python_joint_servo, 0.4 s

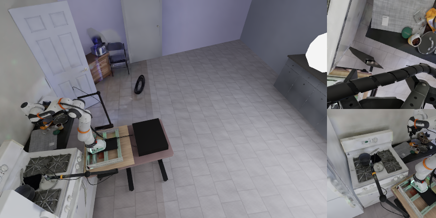R joints -7 -20 -11 -125 -15 108 -29, 427 -192 320, -1 -20 -98, 28 -94 18, 89. Camera -526 1364 1767, -19 -69 -70, -96 26 0
arm.servo_j([-0.114, -0.353, -0.186, -2.176, -0.264, 1.880, -0.507])
arm.gripper.move(0.089)

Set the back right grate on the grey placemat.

arm.servo_j([-0.245, -0.124, 0.063, -2.129, -0.304, 1.946, -0.722])
